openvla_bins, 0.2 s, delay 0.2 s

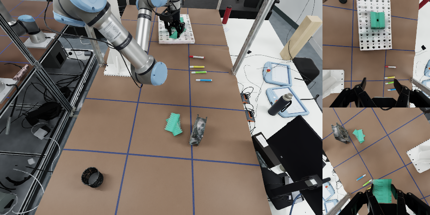R 87 -475 1090, 8 59 81, -82 -42 39, 60. L 124 -798 1289, 10 62 78, 99 -1 -12, 88. Camera 1004, 1 -58 -82

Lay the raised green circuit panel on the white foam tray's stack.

129 95 127 128 114 105 76 123 140 98 128 129 128 254
